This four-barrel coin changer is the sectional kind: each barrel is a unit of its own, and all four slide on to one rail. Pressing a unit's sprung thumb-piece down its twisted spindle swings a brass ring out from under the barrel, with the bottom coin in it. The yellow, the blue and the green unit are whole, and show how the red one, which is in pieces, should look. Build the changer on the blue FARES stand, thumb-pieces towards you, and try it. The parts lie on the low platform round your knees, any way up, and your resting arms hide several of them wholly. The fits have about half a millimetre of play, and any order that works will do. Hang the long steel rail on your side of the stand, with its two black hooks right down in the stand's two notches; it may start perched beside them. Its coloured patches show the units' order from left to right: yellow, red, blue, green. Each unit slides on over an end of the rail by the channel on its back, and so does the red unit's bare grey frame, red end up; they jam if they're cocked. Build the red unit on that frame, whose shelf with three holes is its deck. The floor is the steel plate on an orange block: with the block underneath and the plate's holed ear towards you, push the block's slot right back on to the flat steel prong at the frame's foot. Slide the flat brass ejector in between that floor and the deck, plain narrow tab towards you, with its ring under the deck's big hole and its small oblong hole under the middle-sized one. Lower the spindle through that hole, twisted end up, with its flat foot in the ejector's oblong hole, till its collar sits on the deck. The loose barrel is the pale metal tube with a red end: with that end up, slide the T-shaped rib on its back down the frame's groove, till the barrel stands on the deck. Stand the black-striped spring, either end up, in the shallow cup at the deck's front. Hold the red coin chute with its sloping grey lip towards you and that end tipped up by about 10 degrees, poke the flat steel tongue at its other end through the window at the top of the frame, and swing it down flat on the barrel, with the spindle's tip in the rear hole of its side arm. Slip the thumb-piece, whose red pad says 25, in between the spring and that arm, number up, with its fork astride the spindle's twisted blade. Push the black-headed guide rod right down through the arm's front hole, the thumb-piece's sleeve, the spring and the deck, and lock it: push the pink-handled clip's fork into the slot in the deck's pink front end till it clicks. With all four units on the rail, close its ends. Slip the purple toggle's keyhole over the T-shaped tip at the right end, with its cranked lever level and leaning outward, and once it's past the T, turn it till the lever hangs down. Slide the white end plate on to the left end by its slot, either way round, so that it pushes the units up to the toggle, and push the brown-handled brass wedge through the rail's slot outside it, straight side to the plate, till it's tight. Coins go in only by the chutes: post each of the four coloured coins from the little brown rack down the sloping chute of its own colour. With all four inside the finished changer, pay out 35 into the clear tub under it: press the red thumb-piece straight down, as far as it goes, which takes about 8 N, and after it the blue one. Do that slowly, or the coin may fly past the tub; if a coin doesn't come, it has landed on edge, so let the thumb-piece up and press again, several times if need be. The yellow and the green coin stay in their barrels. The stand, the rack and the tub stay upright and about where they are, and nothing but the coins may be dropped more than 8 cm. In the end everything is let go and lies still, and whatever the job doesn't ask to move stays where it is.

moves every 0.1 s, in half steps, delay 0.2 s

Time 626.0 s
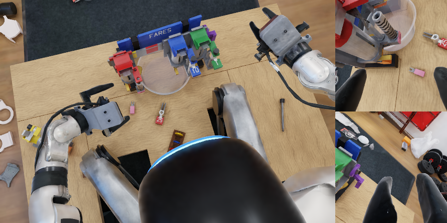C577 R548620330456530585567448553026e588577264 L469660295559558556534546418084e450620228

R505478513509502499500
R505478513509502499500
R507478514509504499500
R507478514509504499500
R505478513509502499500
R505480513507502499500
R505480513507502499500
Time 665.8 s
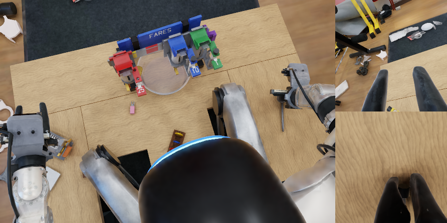C577 R589691305503596527600499494012e584614264 L429628283473527592590541514030e450618196

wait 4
R498470504 L504520500496502488540
R496440505502498501490 L507540499491502475540
R488440504 L507542499492502473540
R461452532514494508490 L512542498490502472522
R450460553522490509490 L516542498491504470509
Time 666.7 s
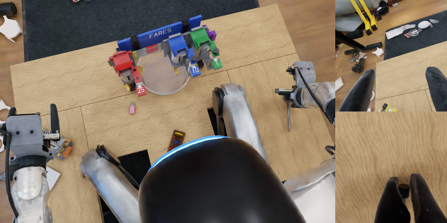C577 R590684305504596528600497496012e587610262 L429633283477534591594532512079e450618197

R454462559525488508490 L518540499492504471500
R455460564526488506490 L520540498493504469500
R451460566528486505490 L522538498493504469500
R453462563528486505490 L524534499493504469500
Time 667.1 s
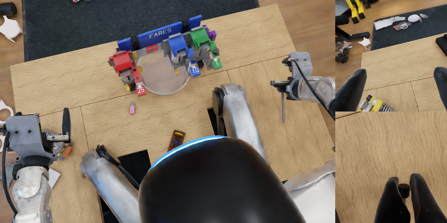C577 R582678314498592540600502502012e588608263 L432639282485541590598516509083e451619197

R451460562528486505490 L527534498493506469500
R445456562529486508490 L530532499494506467500
R446456558529486508490 L530530499495506470500
R448452554529486508490 L532526500496506468500
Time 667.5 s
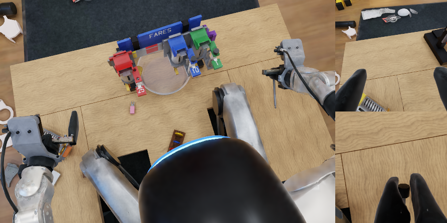C577 R575673323492585551599503510012e587608264 L435644281493546589600502506083e451620198

R443446555529486508490 L534526501496506468500
R444446553529488510490 L534524501496506468500
R443442550529488510490 L537522500496508468500
R441438549530486510490 L540518501498508467500
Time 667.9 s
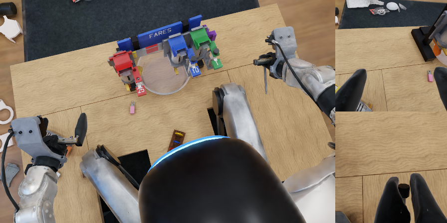C577 R565666332484575564598504519012e585609266 L440649281506549587598483503083e452622199

R442438546530486510490 L539516501498508469500
R441434543530488510490 L540512501498508469500
R440428540530486510490 L542510502498510467500
R441428539530486510490 L542510502500508468500
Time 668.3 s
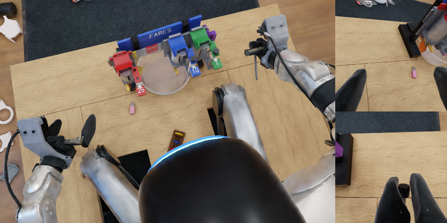C577 R557659337477565572596505527012e584609267 L445652281516548586595468501083e453623200

R443426535530488510490 L542508502500508468500
R440422531531488513490 L542504502500510468500
R441422528530488512490 L542502502500510468500
R443420524531486513490 L542500502500510468500
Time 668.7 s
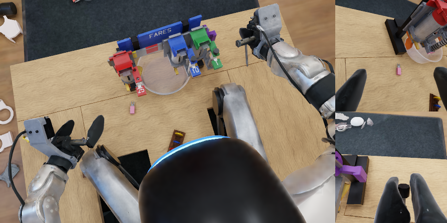C577 R547648343467551580593504536012e582609269 L452653281529544585587450496083e453625201

R442416521531486513490 L544496503503510467500
R445418519531486513490 L542494502502508468500
R443416513531486515490 L542492502503508467500
R442414511531486515490 L542488502503510467500
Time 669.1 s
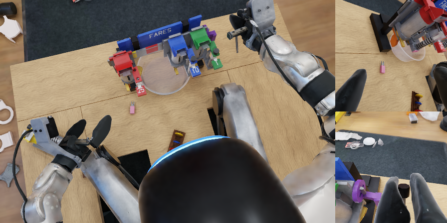C577 R540639346460538583591503542012e581610270 L457653281538539584578438493083e454626202

R443416507529486514490 L540488503505510467500
R443414503531486515490 L540486501505510467500
R445412497531486515490 L540484501505510466500
R448414496531486515490 L539484501505510467500
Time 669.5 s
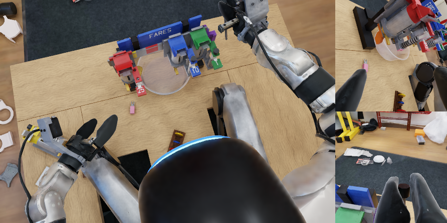C577 R530627347451521584587501550012e579610272 L463651281549528583564424488083e455627203

R444418488531484515490 L538480503505510467500
R437420481531482515490 L539478501505510466500
R440428478529484514490 L536478502507510468500
R437440468527482513490 L534476501507510468500
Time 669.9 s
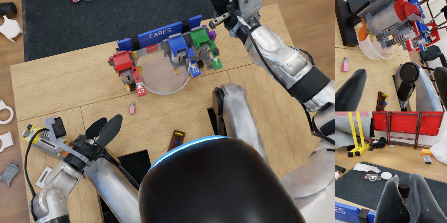C577 R521617345443505582582499557012e577611273 L468649281556517581550415483083e456629205

R434446460525480512490 L534474501507510468500
R433448458525480512490 L532474500507510468500
R434464451521478513490 L523480501505508478500
R434480445517478511490 L514488502503506488500
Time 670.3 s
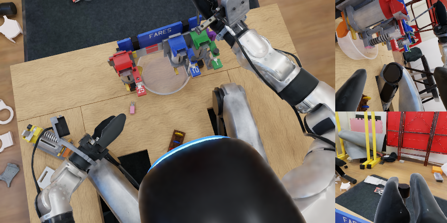C577 R510611339434493575575496566012e574614273 L472646281561505579535409479083e456630206

R432488440513478510490 L513492501501504492500
R435496437511478509490 L511494500502504494500
R440500435510478508490 L510492502502502494500
R443502433509478510490 L510494502
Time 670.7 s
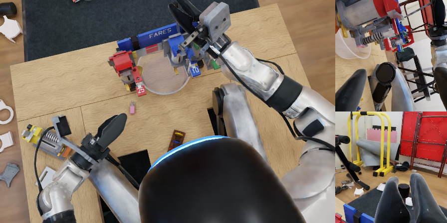C577 R500613330427487567568495573012e571618273 L473645281562503579533408478083e457630206

R461494454508486507490 L508494501
R461490452507486509490 L508494501
R459490442507484509490 L510494502
R452492433506480511490 L510494502
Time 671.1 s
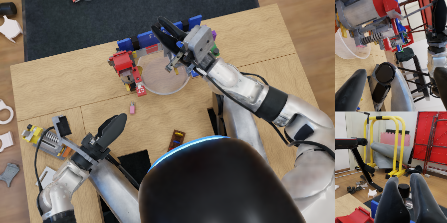C577 R492616320421483559560495580012e568622271 L473645281562503579533408478083e457630206

R465488449505484509490 L508494501
R472486456504486510490 L509494499
R476484458504488510490 L511494500
R476482458504488510490 L510494502
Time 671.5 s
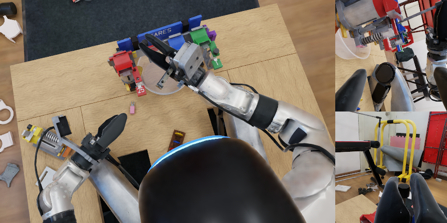C577 R486617312417480552554496584012e566624270 L473645281562503579533408478083e457630206

R478482463504490510490 L510492502
R482482469503490510490 L510492502
R485482474503492508490 L510492502
R488484478503492508490 L510492502
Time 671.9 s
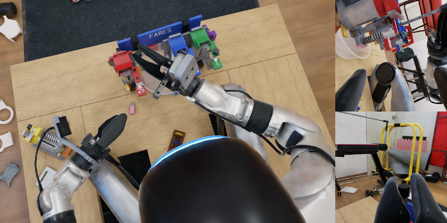C577 R484617307415477548550496587012e565625269 L473645281561503579533408479083e457630206

R486482475503494508490 L510492502
R488482478503494508490 L510492502
R488484478501494507490 L509494499
R490484483501494507490 L506496500
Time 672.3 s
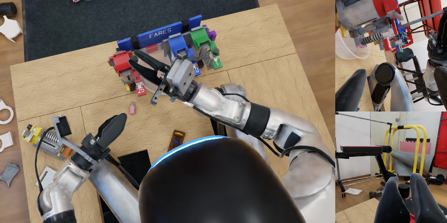C577 R482617305414476545548496588012e564626268 L473645282562502579532408478083e457630206

R492482488501496507490 L504498500
R495482491502496505490
R497484492502498505490
R497484492502498505490
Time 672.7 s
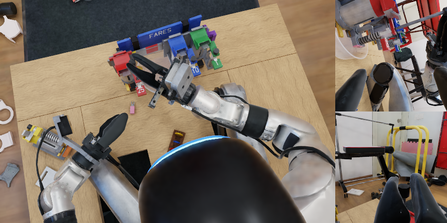C577 R482617304414476545547496588012e563626268 L474644282562502578531408477083e457630206

R497484492502498505490
R495482491502496505490
R496482494501496507490
R496486494
R497486497
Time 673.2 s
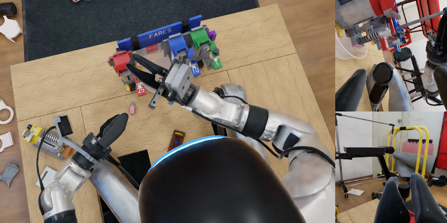C577 R481617303414475544546496589012e563626268 L474644282562502578531408477083e457630206

R498488499
R498490499
R498490499
R498488499
R498488499
R498488499
R498488499
R498488499
R498488499
R498490499
R499492497
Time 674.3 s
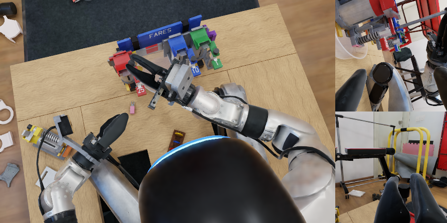C577 R481616303414474543546496589012e563626268 L474644282562502578531408477083e457630206

R499494497
R499494497
hold
hold
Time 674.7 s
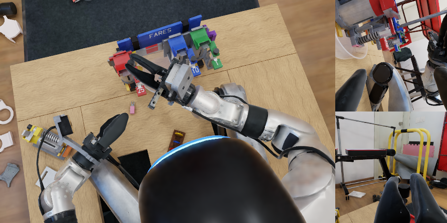C577 R481615303414473543545496589012e563626268 L474644282562502578531408477083e457630206

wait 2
R500502504497500497490
R503508510495500496490
R503508510495500496490
R501506507
R502506505
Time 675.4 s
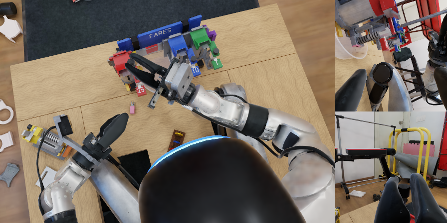C577 R481615303413474543545497589012e563626268 L474644282562502578531408477083e457630206

R503506503
R503504503
R503504503
R503504503
R501504503
R501504503
R501504503
R501504503
R501504503
R501504503
R501504503
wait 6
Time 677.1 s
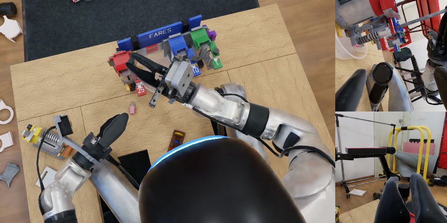C577 R481616304413476543545497589012e564626268 L474644282562502578531408477083e457630206

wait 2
R501502498
R501504498
R501506498
R499508497500498500490
R499508497
R499508497
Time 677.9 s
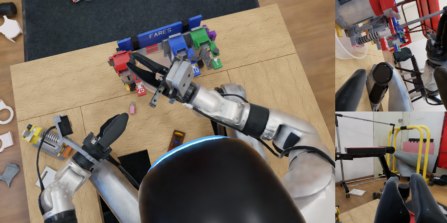C577 R482617304413475544545498589012e564626268 L474644282562502578531408477083e457630206

R499510497
R499510497
R497510497
R497510497
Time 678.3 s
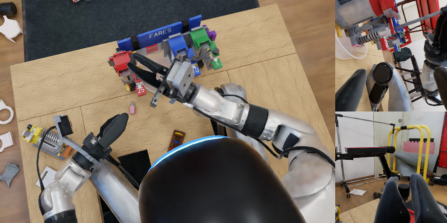C577 R482618304413475544545499589012e563626268 L474644282562502578531408477083e457630206

R497510497
R499510497
R497510497
R497508497
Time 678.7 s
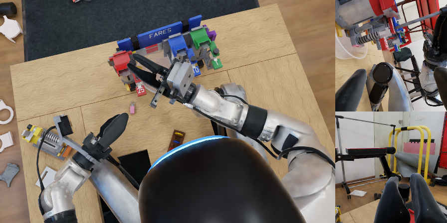C577 R482618304414474543545499589012e563627267 L474644282562502578531408477083e457630206

R499508497
R499510497
R499510497
R499508497
R497506497
R497506497
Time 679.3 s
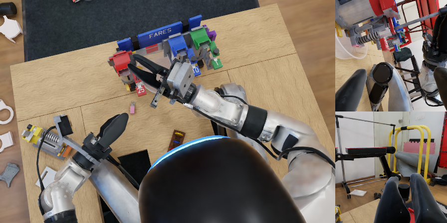C577 R482619304413475543545499589012e563627267 L474644282562501578531408477083e457630206

R497504497
R497504497
R497504497
R497504497
R497504497
R497504497
R497502497
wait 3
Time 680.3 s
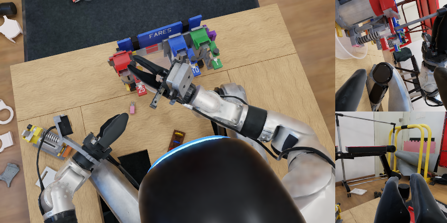C577 R482619304413476543545499589012e563627267 L474644282562501578531408477083e457630206

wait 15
R500506500
R500512500
R502518501
R504522502
R504522502
R501522503
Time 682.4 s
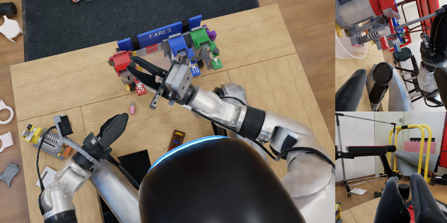C577 R481621304413475543545498589012e562628267 L474644282562501578531408477083e457630206

R501522503
R502522501
R504522502
R502522501
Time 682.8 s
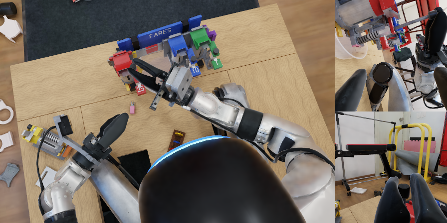C577 R481624304413475543545498589012e561629266 L474644282562501578531408477083e457630206

R502522501
R502522501
R504524502
R502524501
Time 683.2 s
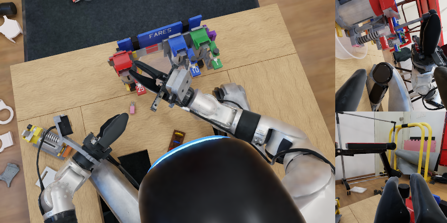C577 R481626304413475543545498589012e560629265 L474644282562501578531408477083e457630206

R502524501
R502522501
R504524502
R502524501
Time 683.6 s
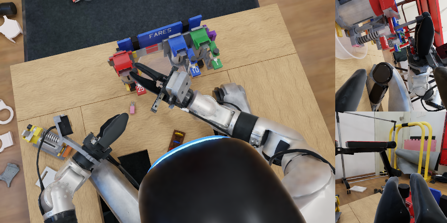C577 R481629304413475543545498590012e559630264 L474644282562501578531408477083e457630206

R502524501
R503522499
R503522499
R503522499
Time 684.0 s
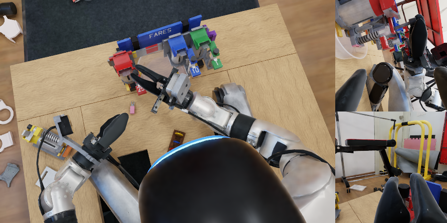C577 R481633304413475543545498589012e557631263 L474644282562501578531408477083e457630206

R502524501
R502522501
R502520501
R502518501
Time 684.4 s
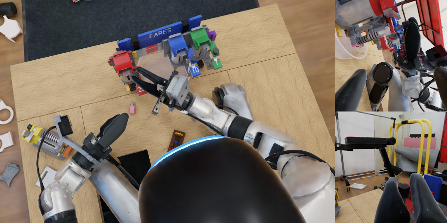C577 R481636304413476543545498589012e555632262 L474644282562501578531408477083e457630206

R502520501
R502518501
R504520502
R502518501
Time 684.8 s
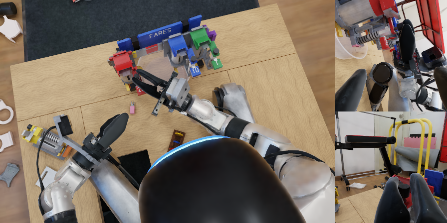C577 R481639304413475543545498589012e553632262 L474644282562501578531408477083e457630206

R502514501
R503510499
R503508499
R502508501
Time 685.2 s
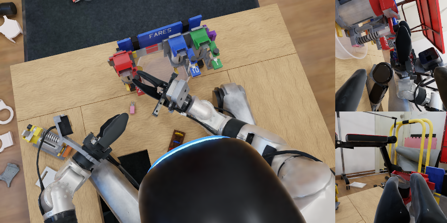C577 R481639304413475542544497590012e552632262 L474644282562501578531408477083e457630206

R502508501
R502508501
R502508501
R502508501
R500508500
R500508500
R501508498
R501508498
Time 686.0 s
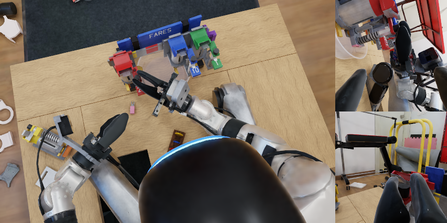C577 R481639304413474542544497590013e552632262 L474644282562501578531408477083e457630206

R501506498
R501508498
R501508498
R501508498
R501506498
R501508498
R501506498
R501506498
R501506498
R501506498
R501506498
R501506498
R501506498
R501506498
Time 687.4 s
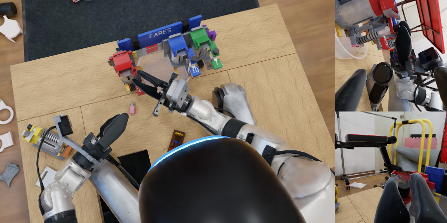C577 R481639304413474542544497590013e552632262 L474644282562501578531408477083e457630206

R501506498
R500502500
R500500500
R500500500500500500514
R500500500500500500509
R500500500500500500506
R501496498
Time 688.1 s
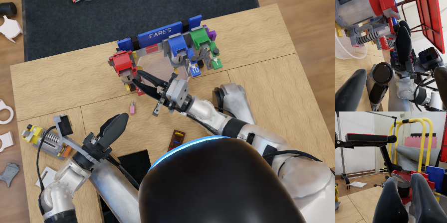C577 R481640304413476543544497590021e552632262 L474644282562501578531408477083e457630206

R501494498
R501494498
R498494499
R498494499
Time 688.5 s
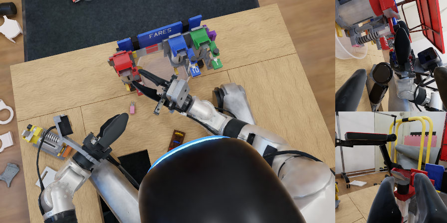C577 R481640304413476543544498590021e552632262 L474644282562501578531408477083e457630206

R498494499
R498494499
R498494499
R498494499
R498496499
R498496499
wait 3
R506498496 L513518501498508514460
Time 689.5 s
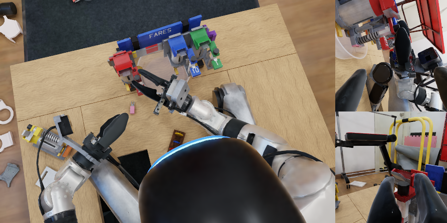C577 R481640304413476543544498590021e552632261 L474644282562501578531408477083e457630207

R511502494 L524536499499514530460
R522504488 L531548498499518539465
R530506484 L532548496500520541483
R533492488494500508500 L529546497502522542494
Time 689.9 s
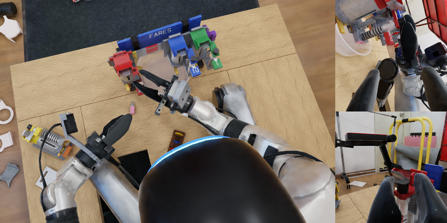C577 R484641303413476543545498589021e555633260 L478650281567512573543413475039e456630208

R533476492489502515500 L528544496504522543500
R521448506481502525500 L524542495505522541500
R508430518477502530500 L522540494507522540500
R499446517482502523500 L513526495506514528500
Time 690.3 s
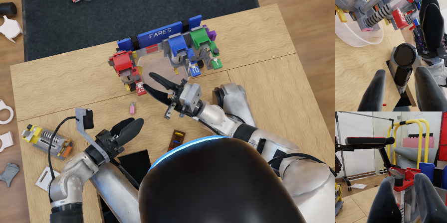C577 R489638302415472545545505589021e559633259 L482657281571526565557424468036e456630210

R516450524484502513500 L512522496506514526500
R532446533486504507500 L512522496508516529500
R530450527489502506500 L510522497505514526500
R537468530491506496500 L510520497506516526500
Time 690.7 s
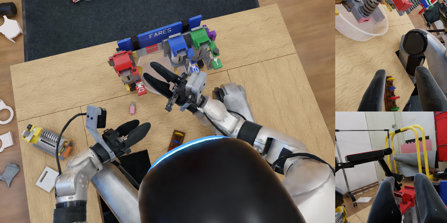C577 R492627307419468549545520587021e564630261 L485662280572537559566437459036e455630211

R555482540496510483500 L510522497509518530500
R550488536498510484500 L507518499509516525500
R547494532500512478500 L507520499508518527500
R557504536503514471500 L507520499511520532500
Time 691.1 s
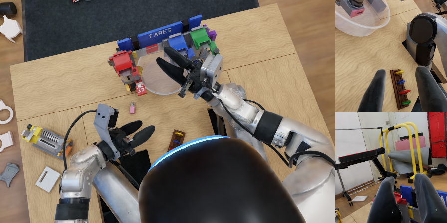C577 R499624312419477553551518584021e573624263 L487665279572545554570448450036e455629213

R568508541504516463500 L510522497513524536500
R568506541504518465500 L509522499515526537500
R568502539506520464500 L506522500515526537500
R569500537506520464500 L507520499515526537500
